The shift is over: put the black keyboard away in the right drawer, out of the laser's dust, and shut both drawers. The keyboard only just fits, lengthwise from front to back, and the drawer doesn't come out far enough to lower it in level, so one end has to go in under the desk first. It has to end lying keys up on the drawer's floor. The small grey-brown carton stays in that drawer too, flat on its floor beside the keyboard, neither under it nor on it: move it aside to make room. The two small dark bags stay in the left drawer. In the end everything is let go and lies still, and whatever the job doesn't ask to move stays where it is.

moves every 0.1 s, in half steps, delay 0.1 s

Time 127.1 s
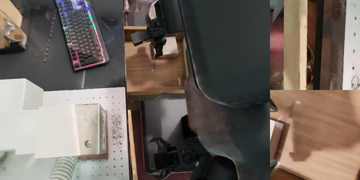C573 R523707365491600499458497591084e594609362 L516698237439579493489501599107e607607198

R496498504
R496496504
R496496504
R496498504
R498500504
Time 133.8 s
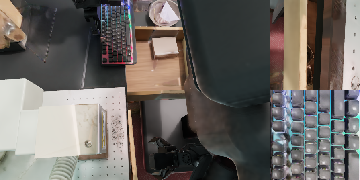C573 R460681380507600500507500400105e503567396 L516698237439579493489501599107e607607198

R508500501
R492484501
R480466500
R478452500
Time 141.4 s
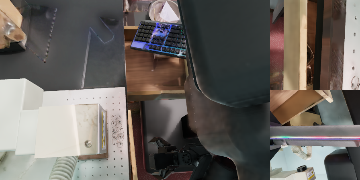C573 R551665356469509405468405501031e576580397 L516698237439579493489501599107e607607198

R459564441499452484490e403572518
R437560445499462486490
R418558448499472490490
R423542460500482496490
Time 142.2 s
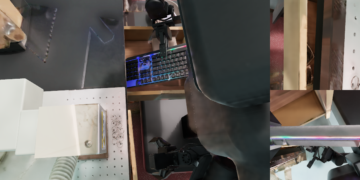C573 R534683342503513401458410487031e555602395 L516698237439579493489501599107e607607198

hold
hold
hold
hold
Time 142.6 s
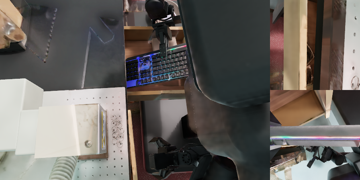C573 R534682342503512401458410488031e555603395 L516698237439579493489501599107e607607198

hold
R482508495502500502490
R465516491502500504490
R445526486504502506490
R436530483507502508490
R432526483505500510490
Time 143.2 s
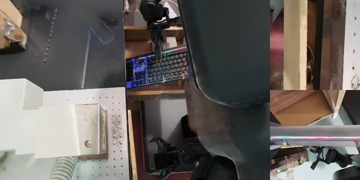C573 R525687339502516401460409485031e551607392 L516698237439579493489501599107e607607198

R437524487505500510490
R441520489505500510490
R445518490507498509490
R449516492507498509490
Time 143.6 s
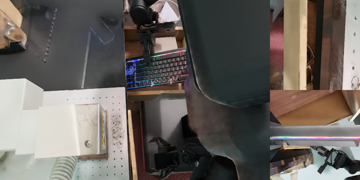C573 R514691337503520402467408481031e545612389 L516698237439579493489501599107e607607198

R449514494505498510490
R467518495507498513490e482502499
R482520495510498519490e498494506
R498522500514494519490
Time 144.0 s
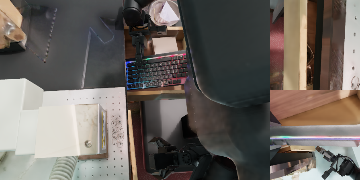C573 R507695336502525403476406475031e542613388 L516698237439579493489501599107e607607198

R502520498514492519490
R502520498514492519490
R502520498512494519490
R500522498512494521490
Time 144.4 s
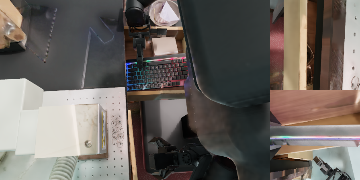C573 R508699336504535406490407465031e545612389 L516698237439579493489501599107e607607198

R500524496512494521490
R498522496512496519490
R498518494509496517490
R498510496505498510490
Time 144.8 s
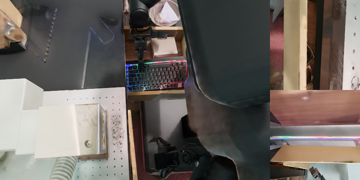C573 R508704336503543410504410457031e548611390 L516698237439579493489501599107e607607198

R498502496
R498502498
R498502498
R498502498
R498502498
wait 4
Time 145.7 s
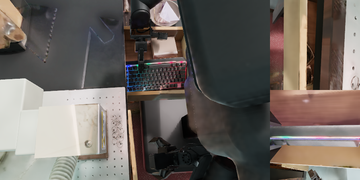C573 R508704336502543410505410457031e549611390 L516698237439579493489501599107e607607198

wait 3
R498504498504500502490
R498506498508500501490
R500508500514500501514
R504514502518500501500
R508514503520498500520
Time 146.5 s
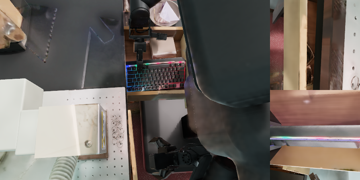C573 R506706335501551414507414449041e550610391 L516698237439579493489501599107e607607198

R508508503518498501512
R506510504518498501525
R506512504520500500521
R504518502524500502524
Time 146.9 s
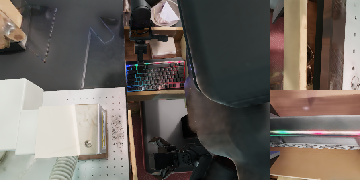C573 R507708336500562422508422438069e553609391 L516698237439579493489501599107e607607198

R506524500526500504514
R504526498528500504519
R504526498528498502513
R502522506526498502512
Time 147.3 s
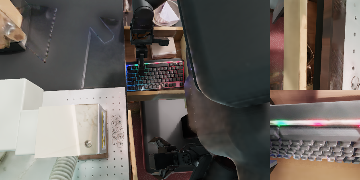C573 R507714336498577437510437423092e556609390 L516698237439579493489501599107e607607198

R499520514528500502506
R499512518524500502505
R501502512518500503500
R503484508512500501500
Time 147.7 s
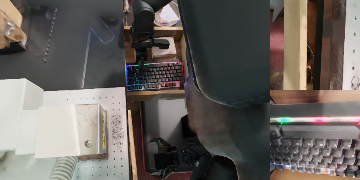C573 R506716339496587451511452413099e558609390 L516698237439579493489501599107e607607198

R504468500e501478518
R511454509502498500495e504462530
R515442515502498500495
R536418521504498500476
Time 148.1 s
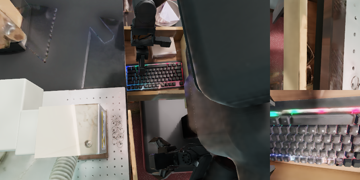C573 R507706338496587451511452413096e561602393 L516698237439579493489501599107e607607198

R550396528504498500479
R583408530502504498467
R607430530502508496478
R632464526499514492473e603404480
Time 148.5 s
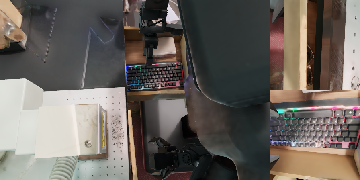C573 R521688342494587451508451413059e573585397 L516698237439579493489501599107e607607198

R638488523499518492483e599412464
R648498518497520490476
R644498515497520490484
R644498517497520490477
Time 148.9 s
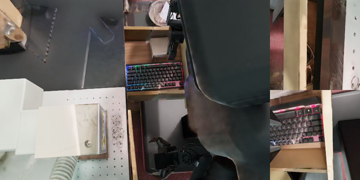C573 R546685345490586449495449414031e592568389 L516698237439579493489501599107e607607198

R646498517497522490484
R644506517499522490481
R642512515497520490488e527460466
R595550511497512492488e509520489
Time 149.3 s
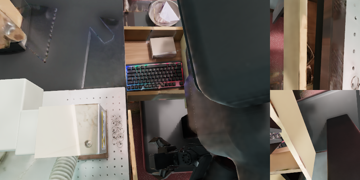C573 R572686347484584448481446418006e602560380 L516698237439579493489501599107e607607198

R555586508499506492494
R506584502
R496568500
R498536500
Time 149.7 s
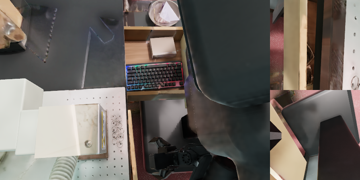C573 R578701348485584449476446419000e603568378 L516698237439579493489501599107e607607198

R502512502
R506502502
R508502503
R508502503
R506502504
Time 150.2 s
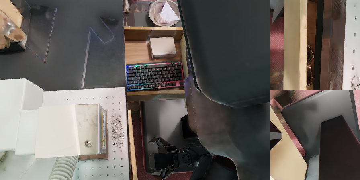C573 R578702348485584448477446419000e603571378 L516698237439579493489501599107e607607198

R504502502
hold
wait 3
R484500499
R468500497
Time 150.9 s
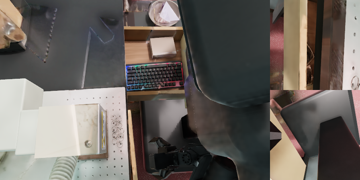C573 R578702348487585449476447419000e602572378 L516698237439579493489501599107e607607198

R450500496
R446500496
R423498496
R403498494
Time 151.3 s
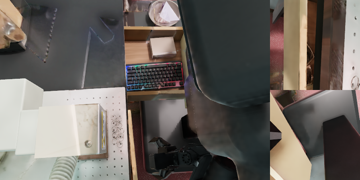C573 R570703347489585449475448418000e599575381 L516698237439579493489501599107e607607198

R373498492501500508500
R363496493501500510500
R371496492499500508500e449544534
R375498494498500506500e443544535
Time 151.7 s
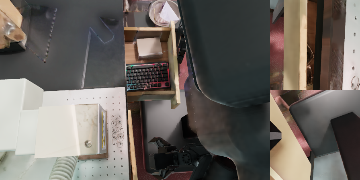C573 R548703346488585449475448419000e592583385 L516698237439579493489501599107e607607198

R377498494
R379498494
R377498494
R375498492
